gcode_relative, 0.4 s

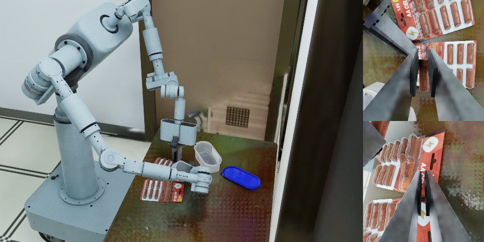R 448 -151 22, -48 54 -69, 87 19 -46, 4. L 415 -135 87, 4 -29 -96, -100 3 -5, 13. Camera 931 -1472 1277, -29 77 -56, 94 35 0

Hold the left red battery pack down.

T1 G91 G1 X0.0 Y0.0 Z0.0 A0.0 B0.0 C0.0 S4.9
T2 G91 G1 X87.6 Y70.9 Z4.4 A6.6 B-10.4 C-10.2 S0.0
